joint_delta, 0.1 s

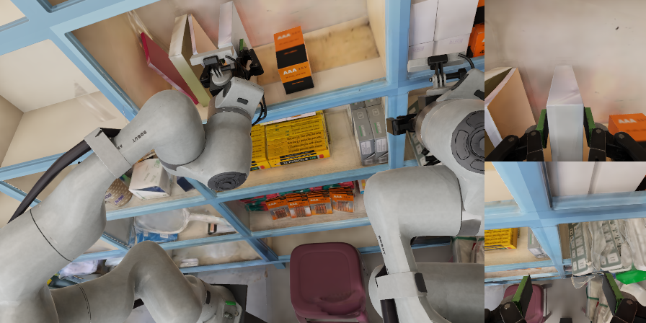R joints -1 -81 -2 -162 0 123 -3, 313 -313 367, 68 3 -73, 4 -100 0, 87. L joints -43 -39 0 -141 102 131 -106, 463 67 511, 100 8 3, 8 -100 0, 46. Camera -158 -197 1006, 51 34 -79, 10 -94 -33

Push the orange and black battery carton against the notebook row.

R524415546476531504535501 L487412491440490527521499
